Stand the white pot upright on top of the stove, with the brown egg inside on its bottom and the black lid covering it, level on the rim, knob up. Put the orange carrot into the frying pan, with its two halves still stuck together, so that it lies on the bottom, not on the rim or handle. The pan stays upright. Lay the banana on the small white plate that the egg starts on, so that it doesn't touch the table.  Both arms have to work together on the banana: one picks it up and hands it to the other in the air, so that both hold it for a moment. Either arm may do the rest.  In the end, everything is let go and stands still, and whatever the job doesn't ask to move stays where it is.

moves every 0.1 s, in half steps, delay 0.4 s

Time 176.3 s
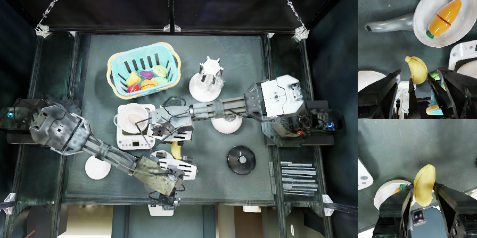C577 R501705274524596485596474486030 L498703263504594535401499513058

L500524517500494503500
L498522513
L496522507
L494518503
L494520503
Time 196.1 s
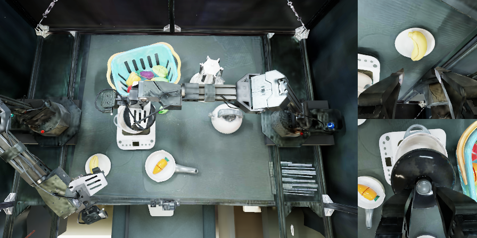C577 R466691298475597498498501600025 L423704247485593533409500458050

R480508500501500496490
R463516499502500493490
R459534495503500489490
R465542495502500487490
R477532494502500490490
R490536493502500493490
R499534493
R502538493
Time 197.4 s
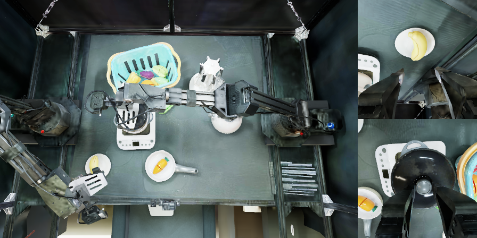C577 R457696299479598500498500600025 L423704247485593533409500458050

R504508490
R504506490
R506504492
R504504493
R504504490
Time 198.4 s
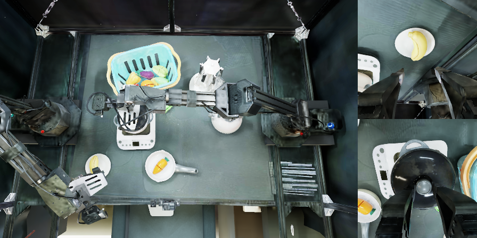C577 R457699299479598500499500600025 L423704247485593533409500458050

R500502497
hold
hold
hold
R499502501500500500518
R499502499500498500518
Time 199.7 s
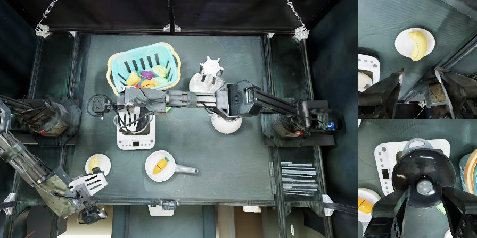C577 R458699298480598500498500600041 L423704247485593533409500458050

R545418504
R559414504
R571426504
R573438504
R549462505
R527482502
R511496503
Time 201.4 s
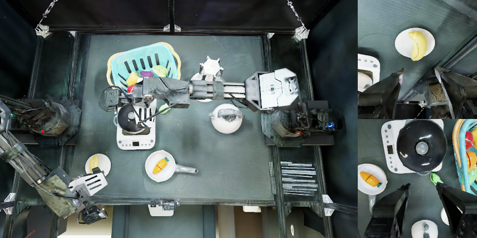C577 R472682298480598500498500600041 L423704247485593533409500458050

hold
hold
hold
hold
hold
hold
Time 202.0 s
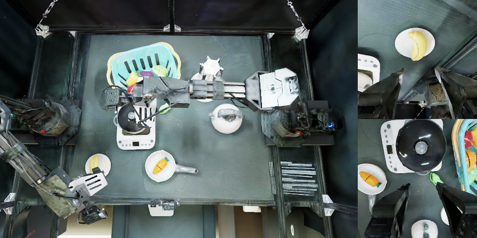C577 R473682298480598500498500600041 L423704247485593533409500458050

hold
hold
hold
hold
hold
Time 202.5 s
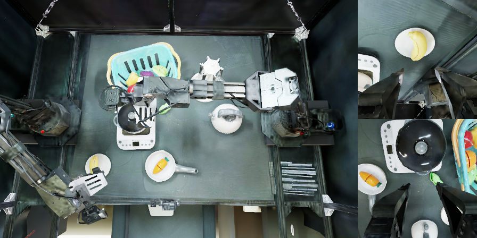C577 R472682298480598500498500600041 L423704247485593533409500458050

done
